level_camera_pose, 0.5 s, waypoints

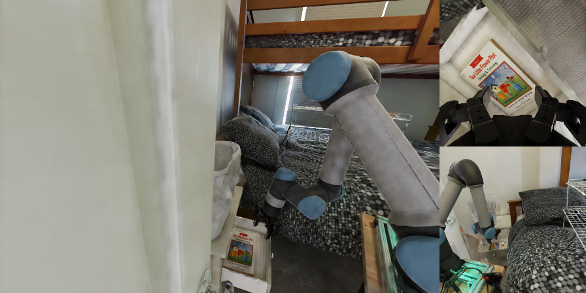R 206 587 556, -23 97 -1, 50 11 -86, 61. Camera 456, 1 34 94, 100 -4 0
R551647389477597499550511414061

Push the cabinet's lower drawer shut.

R558650386479598494528500404056
